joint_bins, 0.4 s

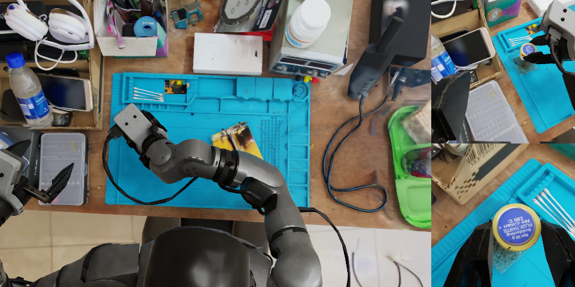R joints -66 6 53 8 78 50 -52, 257 177 58, 49 55 -67, 75 -66 0, 40. L joints 40 65 104 -36 -62 85 -59, 160 281 217, 73 -32 -60, -36 -93 5, 80. Camera 152 15 853, 9 -2 -100, 10 -99 3

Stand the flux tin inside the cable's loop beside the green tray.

128 128 128 129 127 127 129 0 128 128 128 128 128 128 128 255
